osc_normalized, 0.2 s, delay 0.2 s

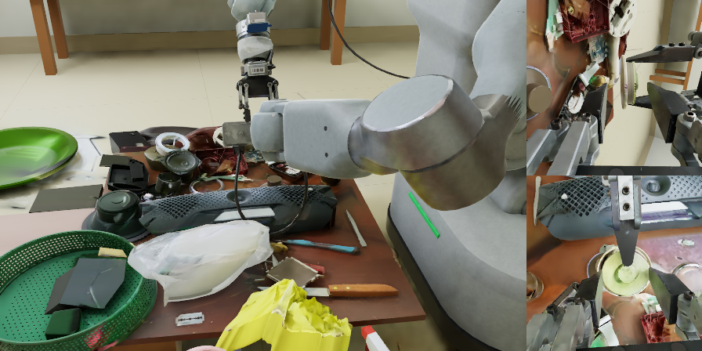R 350 -197 134, 0 58 -81, 100 0 0, 43. L 351 -172 136, 0 -89 -45, 0 -45 89, 37. Camera 465 834 613, -10 -86 -49, -99 12 0

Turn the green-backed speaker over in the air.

[0.000, 0.000, 0.000, 0.000, 0.000, 0.000, 0.40, 0.001, 0.001, 0.001, -0.002, 0.000, 0.005, 1.00]
